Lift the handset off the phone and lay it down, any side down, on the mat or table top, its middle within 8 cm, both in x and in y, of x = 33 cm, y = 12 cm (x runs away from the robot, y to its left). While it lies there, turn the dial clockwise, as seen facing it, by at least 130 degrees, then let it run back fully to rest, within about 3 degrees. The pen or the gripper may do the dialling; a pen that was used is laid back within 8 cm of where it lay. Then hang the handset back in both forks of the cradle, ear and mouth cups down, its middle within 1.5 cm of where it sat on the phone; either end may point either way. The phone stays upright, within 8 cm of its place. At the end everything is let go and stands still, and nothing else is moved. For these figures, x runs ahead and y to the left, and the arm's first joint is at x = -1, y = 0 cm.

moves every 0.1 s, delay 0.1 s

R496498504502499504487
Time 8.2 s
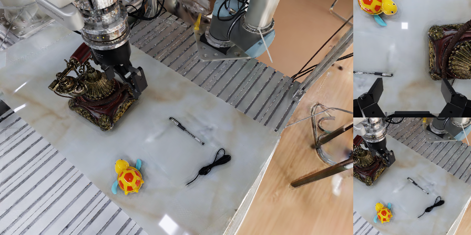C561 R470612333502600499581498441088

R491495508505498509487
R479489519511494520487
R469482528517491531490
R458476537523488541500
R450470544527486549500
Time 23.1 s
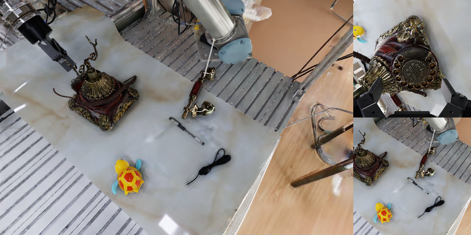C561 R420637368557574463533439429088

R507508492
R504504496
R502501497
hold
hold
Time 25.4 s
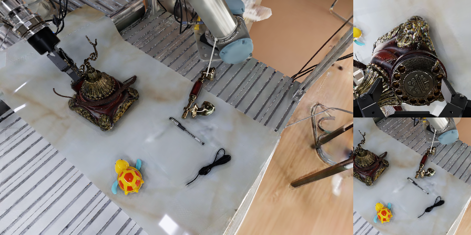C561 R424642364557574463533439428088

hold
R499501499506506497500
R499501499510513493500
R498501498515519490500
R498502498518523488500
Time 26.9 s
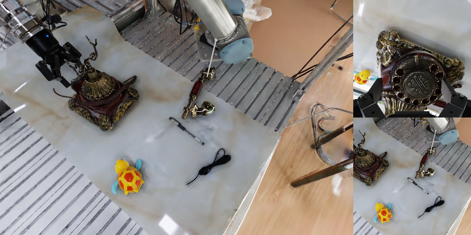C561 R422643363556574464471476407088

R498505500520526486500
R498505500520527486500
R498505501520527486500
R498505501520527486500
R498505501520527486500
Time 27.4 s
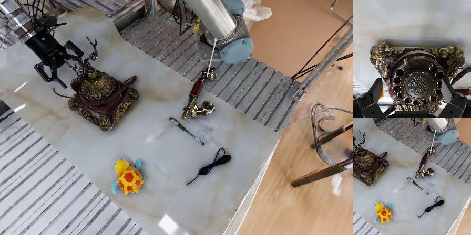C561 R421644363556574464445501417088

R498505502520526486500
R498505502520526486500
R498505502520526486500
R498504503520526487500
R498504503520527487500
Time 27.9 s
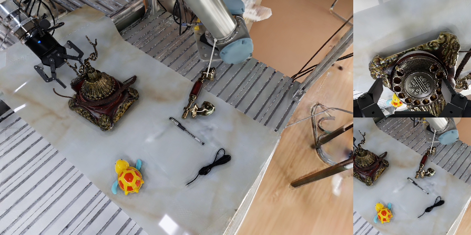C561 R421645364556574464426526437088

R499504503520527487500
R499504504520527486500
R500504504520527486500
R500504504520526486500
R500504504520526486500
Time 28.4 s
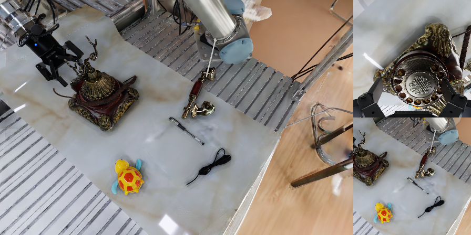C561 R421645364556574463418546467088

R501504504520526486500
R501504504520526486500
R501504504520526486500
R502504504520527486500
R502504505520527486500
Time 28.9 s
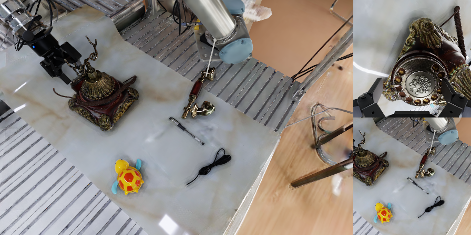C561 R421646365556574464421561501088

R502504505520527487500
R502503504520526487500
R502503504520526486500
R502503504520526486500
R503502504520526486500
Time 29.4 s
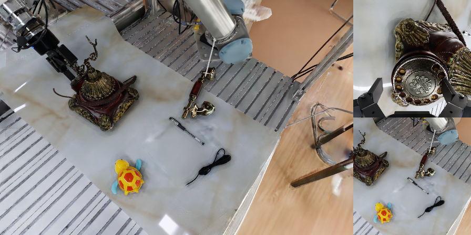C561 R421646366556574463434567535088

R503502505520526486500
R503501505521526486500
R503501505521526486500
R497493508516520489500
R491486511511514493500
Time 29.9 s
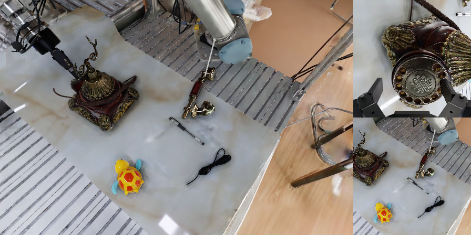C561 R421646367556574463457564564088

R490486510506508496500
R491490507503504498500
R495495505
R498499503
R500500500
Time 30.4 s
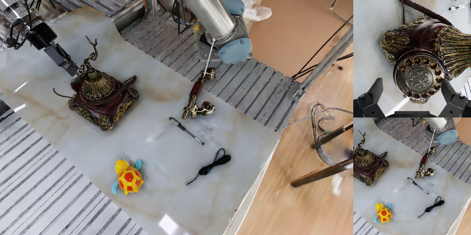C561 R420643369556574464466561572088

hold
hold
hold
hold
hold
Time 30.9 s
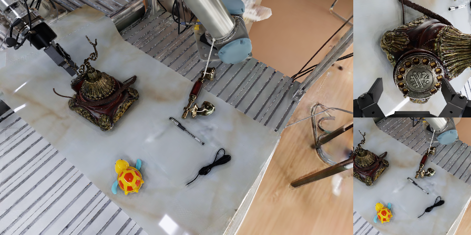C561 R420643369557574464467561572088

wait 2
R496495503496495503500
R492490505493490505500
R489481515483477512466
R487473525474466517466
R494469539465454523466
R501468550458446527490
R512470556454440530478
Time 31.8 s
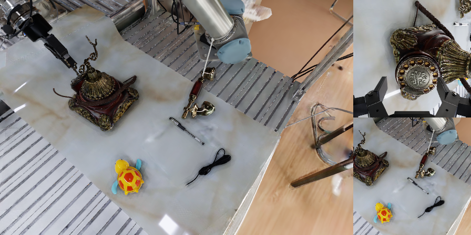C561 R417637374557574464443567547070

R520471559451436532492
R537476549450433533500
R553481539449430533500
R572486524447427533500
R588491512446424533500
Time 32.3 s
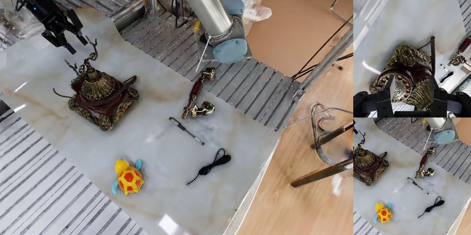C561 R424630388557574464418551474054

R600495502446423533500
R609499495446421532500
R616504487447423531500
R621509481449424530500
R624514476452427529500
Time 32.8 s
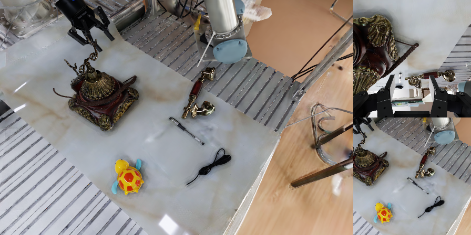C561 R448628389559574468452502413054

R625519472455431527500
R623522470458435526500
R619523470461439524500
R614524470463442523500
R611524470464444522500
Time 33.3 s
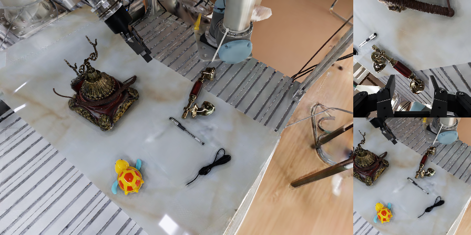C561 R484633381558577475524455414054

R600528472468450520500
R591533475471455518500
R572540479478465514500
R556545483483473511500
R539541488488481507500
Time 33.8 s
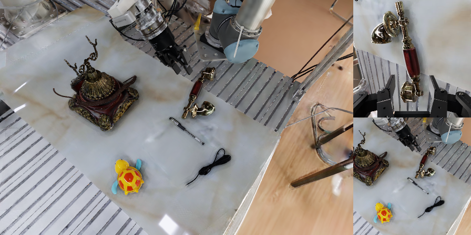C561 R513642373555581478568442455054

R527536491492487505500
R516524495495492503500
R509515497497496502500
R505508498
R502504499
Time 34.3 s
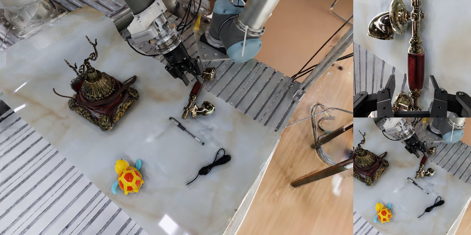C561 R521652371553582479576442470054

R501502500
hold
hold
hold
hold
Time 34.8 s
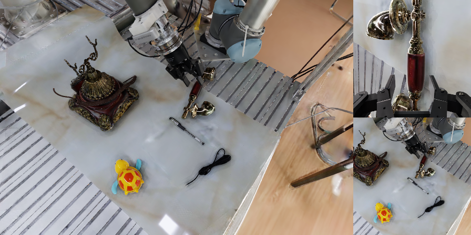C561 R522653371553582478576443470054

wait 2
R501501499
R502503499
R506508497
R509512496
R512516494
R514518494
R512516495
R510514496
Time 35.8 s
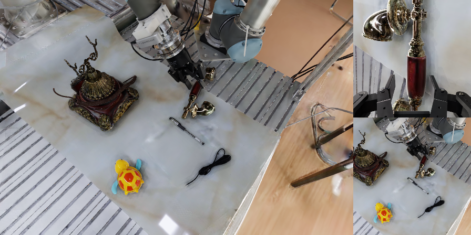C561 R524656370553582478576443470054

R507509497
R505506498
R503503499
R502502499
R502501499
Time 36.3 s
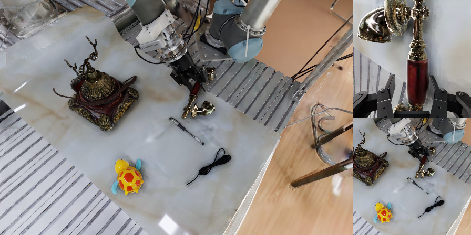C561 R526659369553582478576443470054

hold
hold
hold
hold
R500500500501499500460
R499500500501499500460
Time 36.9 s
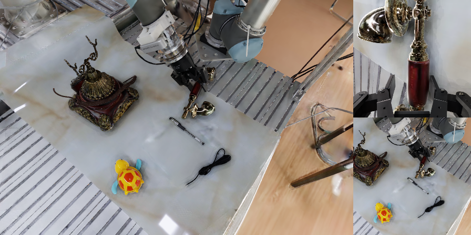C561 R526659368553582478576443470054

R499500500500500500460
R498499501
R499499501500500500460
R499499501500500500467
R499499500500500500467
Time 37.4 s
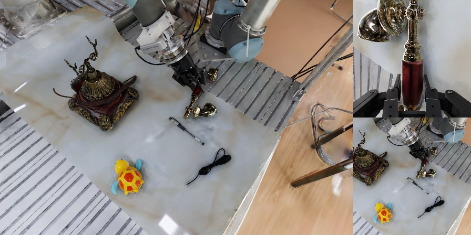C561 R526659369553582479576443470034

R499500500500500500467
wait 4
R500494500500500501490
R500487500
R499470499502500505490
R497455499503500507490
R484442494506500515490
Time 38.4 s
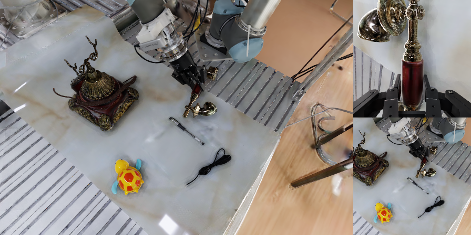C561 R526656369552583479577444470034

R471434490509500522490
R452430483513500532490
R436427477516500540490
R424426473518500546490
R416425469519500550490
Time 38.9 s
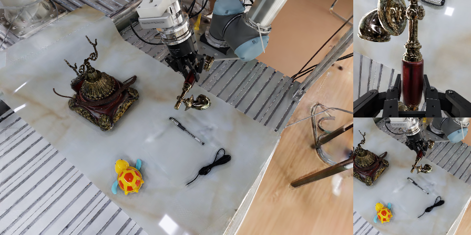C561 R515638366530595490588468466034

R412424466519500552490
R410423465519500553490
R410422464519500553490
R410421463519500553490
R411422465518500553490
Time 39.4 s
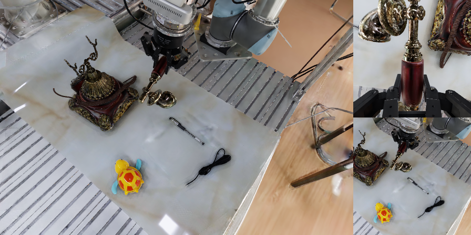C561 R489617357478597511591525465034

R411423467518500552490
R412434478517499548490
R412445489516499544490
R417462503513499535490
R421477515511500528490
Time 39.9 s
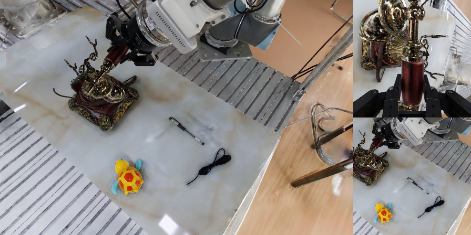C561 R461596349433570526565572475034

R434493520507500518490
R444504523505501511490
R462509518503501506490
R475512514501500503490
R486509509
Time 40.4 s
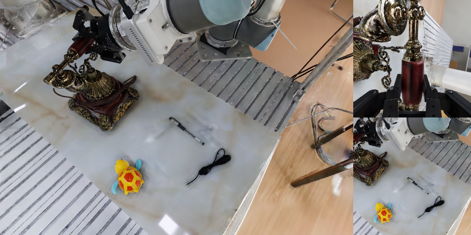C561 R442594354421554530550584480034

R493506505
R497504503
R499502501
hold
hold
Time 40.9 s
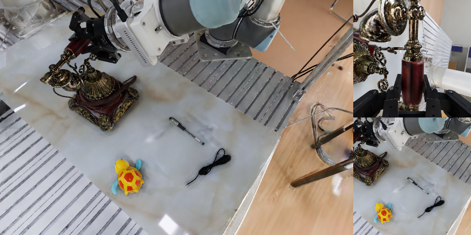C561 R440596355421553530549585481034

hold
R500503501
R500506502
R500511503501500500490
R500516504
R500519503
R500520502
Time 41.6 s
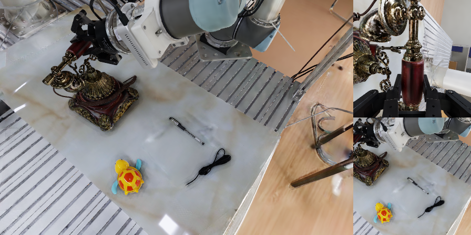C561 R440598356421553530549585481034

R500516502
R500513501
R500508501
R500505500
R500503500
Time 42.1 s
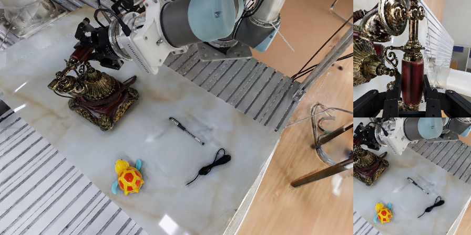C561 R440603356421553531549585481034

hold
hold
R500501500501499499523
R500501500501499499523
R500500500500499499523
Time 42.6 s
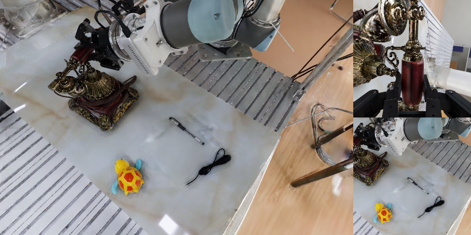C561 R440603356421553531549585482034

R500500500500500500523
R501500500500500500522
R500498500500500500506
hold
hold
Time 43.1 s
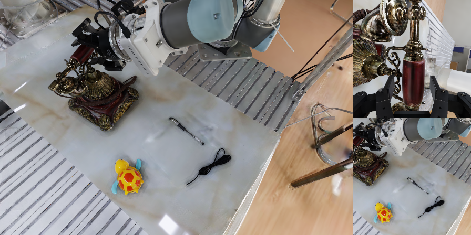C561 R440604356421553530550585482057

hold
hold
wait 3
R503499499
R506497498
R513491495
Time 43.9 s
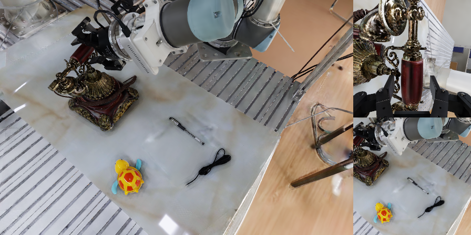C561 R440603356421553530550585482057

R520485492
R529475489500500500531
R535467486500500500531
R538460485500500501531
R539456485500500501531
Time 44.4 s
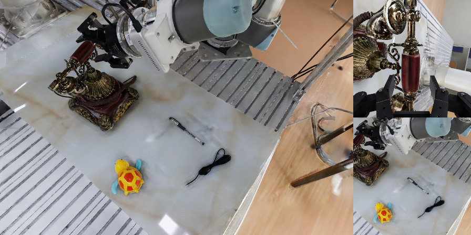C561 R446598354421553531550585482062

R534461487500500501520
R528468490500500500506
R519479493
R512487496
R506493498
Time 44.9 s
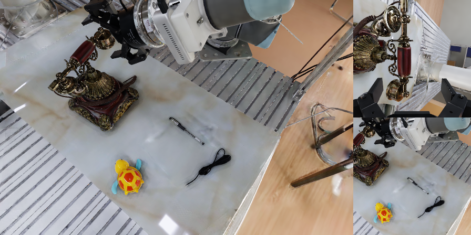C561 R455587350421553531550585482088

R503497499
R502499499
hold
hold
hold
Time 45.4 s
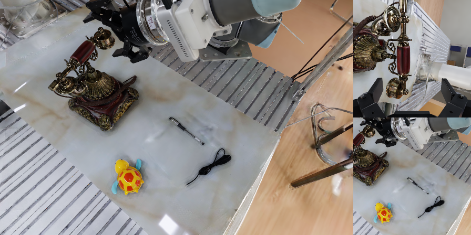C561 R457586350421553531550585482088

hold
hold
hold
hold
hold
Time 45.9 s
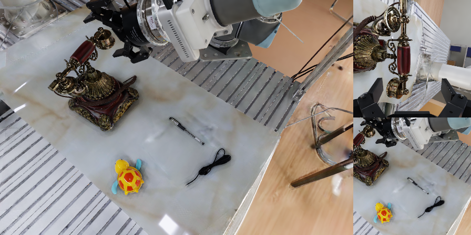C561 R457586350421553531550585482088

hold
hold
hold
hold
hold
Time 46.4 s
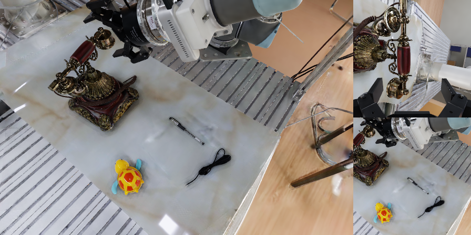C561 R457586350421553530550585482088

hold
hold
hold
hold
hold
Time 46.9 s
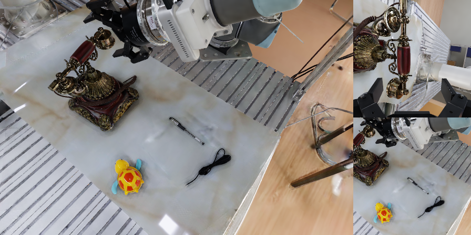C561 R457586350421553530550585482088

done
